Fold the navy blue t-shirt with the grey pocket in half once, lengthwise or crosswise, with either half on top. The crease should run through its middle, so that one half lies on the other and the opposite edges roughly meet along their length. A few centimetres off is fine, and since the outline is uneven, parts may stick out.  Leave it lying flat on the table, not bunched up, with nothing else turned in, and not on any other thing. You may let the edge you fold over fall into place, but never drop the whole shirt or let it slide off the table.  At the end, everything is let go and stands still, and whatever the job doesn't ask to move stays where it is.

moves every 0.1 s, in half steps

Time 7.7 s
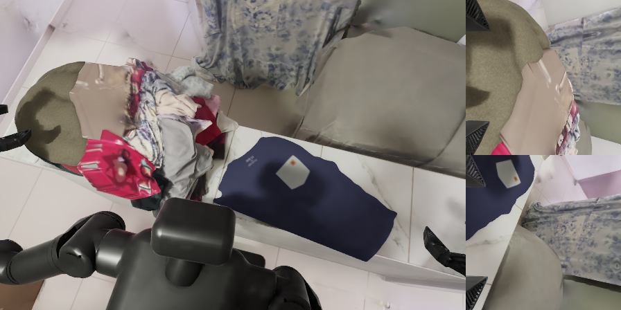C570 R628690279483557580598499521103e583691181 L359691349555557562574500433104e351705253

R478510501498494499460
R457522500495488497460
R434536499493482496460
R422544500492478494460
R405556500490474492473
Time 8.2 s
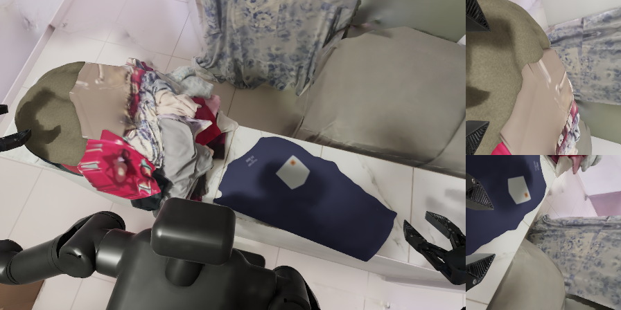C570 R614697279475562574594496535052e579693178 L359691349555557562574500433104e351705253

R395566498488470493483
R388574498487468491493
R388578496487468491500
R390580495488468493500
R392582495488466493500
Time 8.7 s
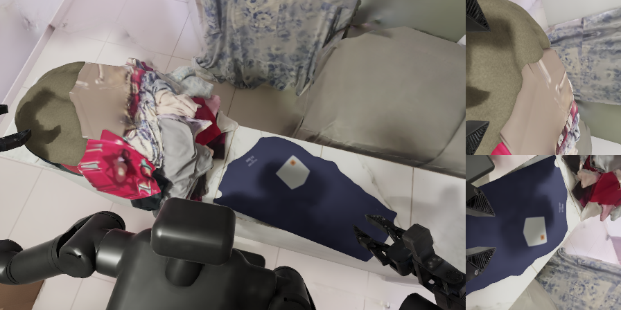C570 R587716279462572558579493560041e571696173 L359691349555557562574500433104e351705253

R392584497486466491500
R392586497486468491500
R394590496488466493500
R396592496488466493500
R399594497486468493500
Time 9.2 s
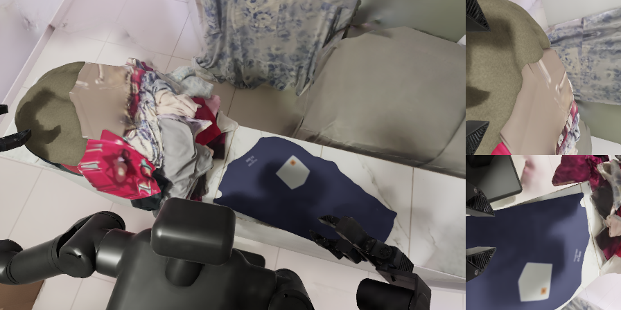C570 R562738279456581539559494581041e571694172 L359691349555557562574500433104e351705253

R401594499486466495500
R416586500487470497500e568462545
R428578499487474497500e574466559
R446566498489478496500
R457556500491480496500
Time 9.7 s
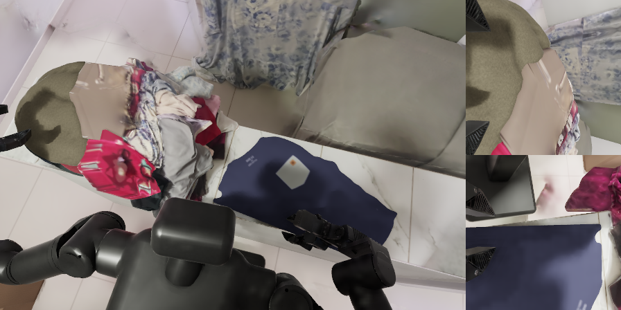C570 R545757281454586521539498592041e585687183 L359691349555557562574500433104e351705253

R477532499495490497500
R493510496
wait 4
R500504500
R500508500
R498510500499500502500
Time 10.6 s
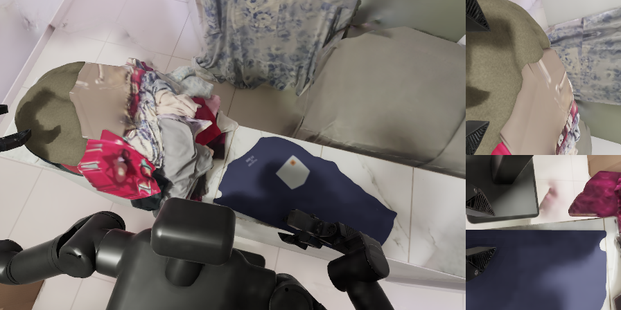C570 R543761281454587518536500593041e589686187 L359691349555557562574500433104e351705253

R500510500
R500508500
R498508500
R500506500
R500506500
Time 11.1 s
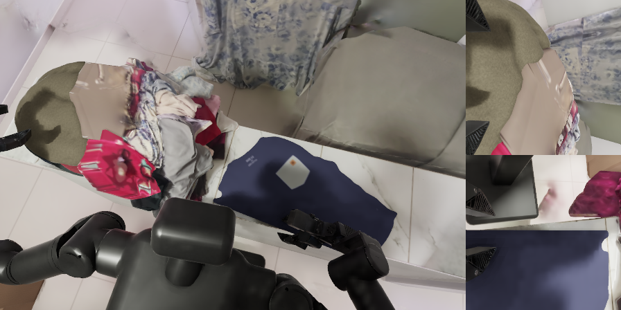C570 R543762281453586518536500593041e589686187 L359691349555557562574500433104e351705253

R500508500
R500510500
R500510500
R500500500
R500500500
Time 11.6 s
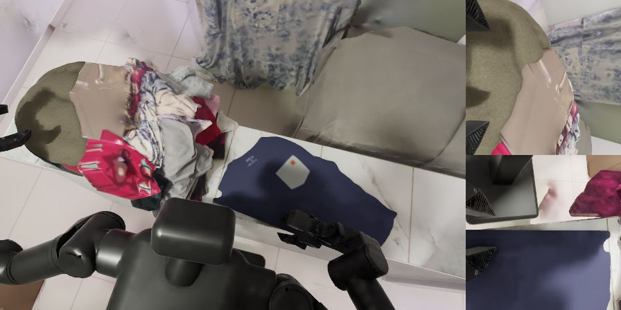C570 R543764281453586518536500593041e590686188 L359691349555557562574500433104e351705253

hold
hold
hold
R500500500500500500460
R500500500500500500460
R498500499500500500469
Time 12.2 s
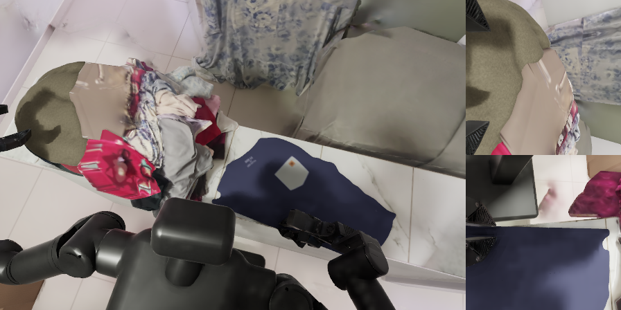C570 R543763281453586518536500593012e590686188 L359691349555557562574500433104e351705253

R501502498500502500487
R505478503500500500491
R508454506500500498491
R511430522503500497491
R514416532
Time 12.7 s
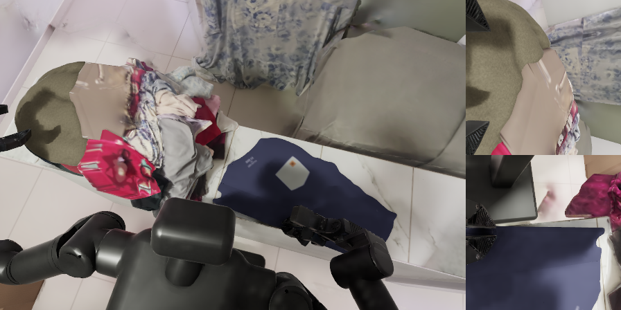C570 R544754282453586517537502593009e591687190 L359691349555557562574500433104e351705253

R524406548502498500491
R533398560500498500491
R545402578498498499491
R549408587494498501491
R552426597492498502491
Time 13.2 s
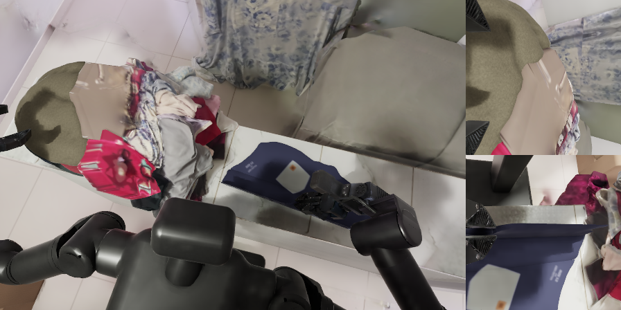C570 R553731298450586511535509593009e601682210 L359691349555557562574500433104e351705253

R554440604490500502491
R551466609487500505491
R550488614487500505491
R546520608485500506491
R542540605485500506491
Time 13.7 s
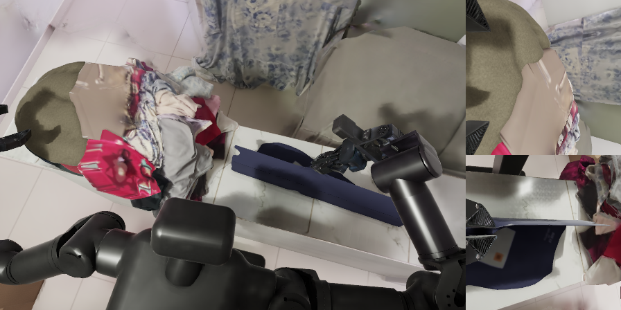C570 R566727326447585501534520592009e605671240 L359691349555557562574500433104e351705253

R536566592483500506491
R534582582481500507491
R525586562481500507491
R520580551485502506491
R514570534488502503491
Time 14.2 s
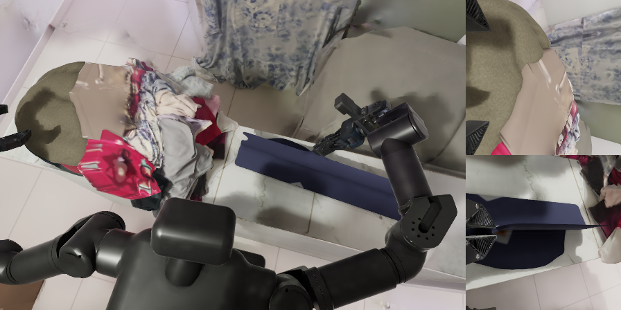C570 R573744344442581490532534588009e598674266 L359691349555557562574500433104e351705253

R510562524490500502491
R504544507492500502491
R502522500
R500506500
hold
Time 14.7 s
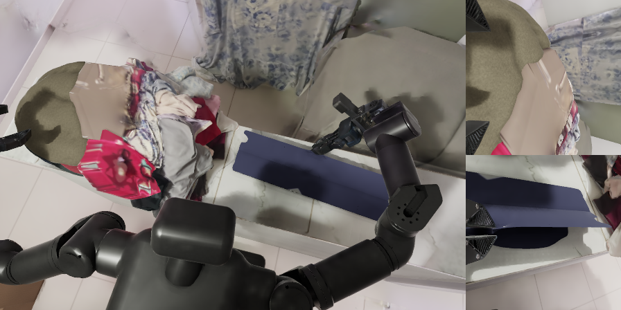C570 R574751346441580487532537587009e595678272 L359691349555557562574500433104e351705253

hold
R500502500500498500540
R500500502500498500540
R509482502502500500540
R519462502504500499540
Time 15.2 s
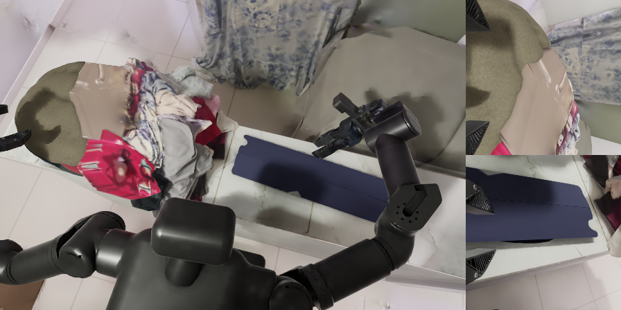C570 R575750346442580487532537587051e596677271 L359691349555557562574500433104e351705253

R532430495513502495540
R536410485521502493540
R539396472523500492532
R541396464525500492519
R532416470521502493509
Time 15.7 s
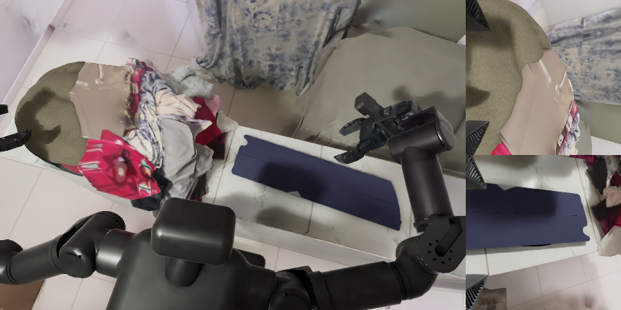C570 R584729339447585501535521591101e602670256 L359691349555557562574500433104e351705253

R523436476516502496500
R507466488508500498500
R503486497
R500494500
R500496500
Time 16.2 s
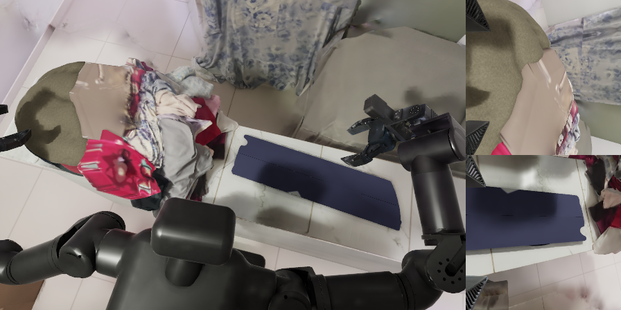C570 R586724337449586505536516592103e604669249 L359691349555557562574500433104e351705253

R500496500
R500496500
hold
hold
hold
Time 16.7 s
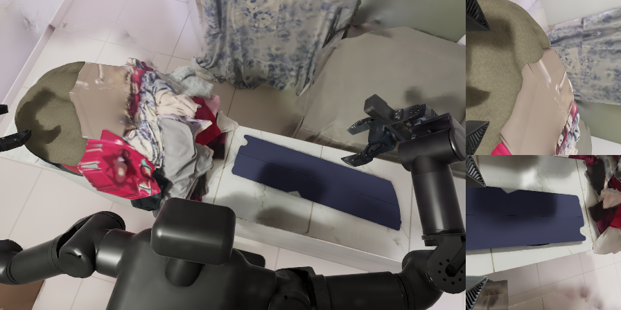C570 R586723337449586506536516592103e604669249 L359691349555557562574500433104e351705253

hold
hold
hold
hold
hold
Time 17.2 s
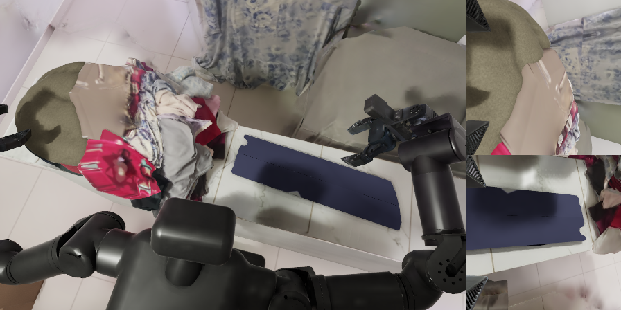C570 R586723337449586506536516592103e604669249 L359691349555557562574500433104e351705253

done
